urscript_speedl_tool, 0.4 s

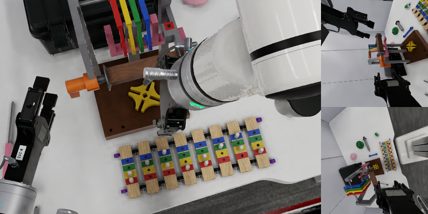R 2 531 203, -24 94 24, 0 24 -97, 60. L -170 594 230, 17 7 98, -1 100 -7, 50. Camera 822, 0 94 34, 100 0 0

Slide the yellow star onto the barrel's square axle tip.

speedl(in_tool([0.018, 0.038, 0.031, 0.10, -0.03, 0.37]), a=5) # right
rq_move(2) # right
speedl(in_tool([-0.019, -0.007, -0.005, -0.30, -0.21, -0.02]), a=5) # left
rq_move(53) # left
